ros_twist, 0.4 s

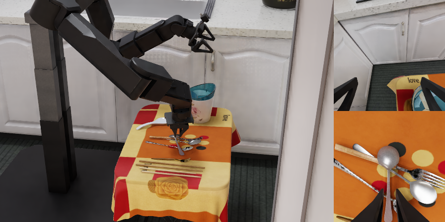R 516 -63 53, -9 24 -97, 93 36 1, 18. L 608 277 305, 86 10 -51, 2 -98 -18, 99. Base. Camera 755 -1801 1052, -14 88 -46, 99 16 0

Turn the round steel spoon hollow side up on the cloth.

right_twist: {linear: {x: -0.010, y: 0.012, z: -0.060}, angular: {x: 0.00, y: 0.01, z: 0.02}}
right_gripper: {position: 0.018}
left_twist: {linear: {x: -0.034, y: -0.060, z: -0.012}, angular: {x: -0.41, y: 0.08, z: -0.64}}
left_gripper: {position: 0.029}
cmd_vel: {linear: {x: 0.000, y: 0.000}, angular: {z: -0.003}}
